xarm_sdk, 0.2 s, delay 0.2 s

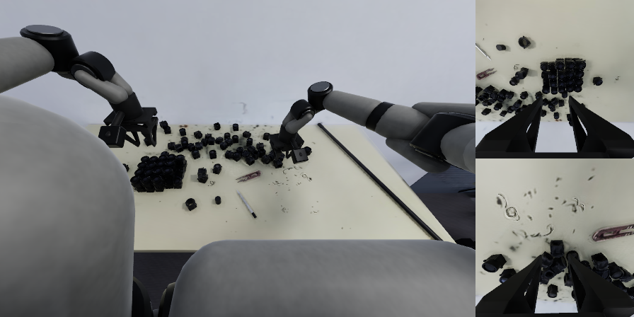R 509 -105 57, 0 0 -100, -24 97 0, 44. L 422 319 204, 0 0 -100, 0 100 0, 44. Base. Camera 64 62 510, 69 0 -72, 0 -100 0
right.set_servo_cartesian([509.2, -105.3, 57.5, 179.8, 0.2, -166.3])
right.set_gripper_position(415)
left.set_servo_cartesian([421.6, 319.2, 204.1, -180.0, 0.2, -179.9])
left.set_gripper_position(411)
base.move(0.0, 0.0, 0.0)

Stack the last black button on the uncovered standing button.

right.set_servo_cartesian([515.2, -99.1, 48.1, 179.8, 0.2, -166.8])
right.set_gripper_position(410)
left.set_gripper_position(420)
